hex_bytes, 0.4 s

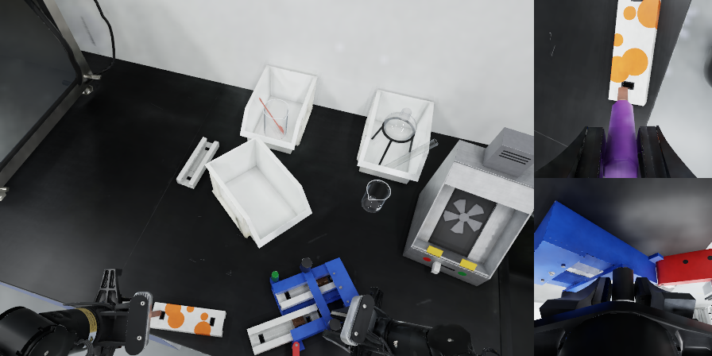R 132 724 126, -65 70 29, -40 0 -92, 22. L -231 647 124, 20 94 28, -1 29 -96, 17. Camera 790, 0 84 54, 100 -1 0

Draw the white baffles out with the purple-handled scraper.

800800800800800800FFF8027FF8137F0800807FFF
